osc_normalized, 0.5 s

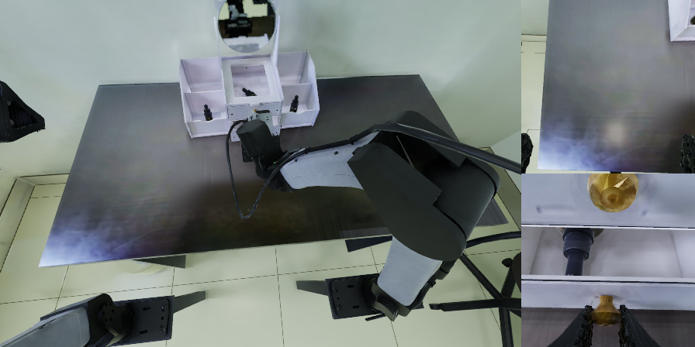R 430 -44 43, 83 5 -56, 6 -100 0, 19. L 275 326 325, 51 0 -86, 2 -100 0, 94. Camera 55 1 568, 44 -8 -90, -9 -99 4

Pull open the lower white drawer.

[-0.416, -0.024, -0.006, -0.005, 0.003, -0.005, 0.73, 0.000, 0.000, 0.000, 0.000, 0.000, 0.000, -1.00]
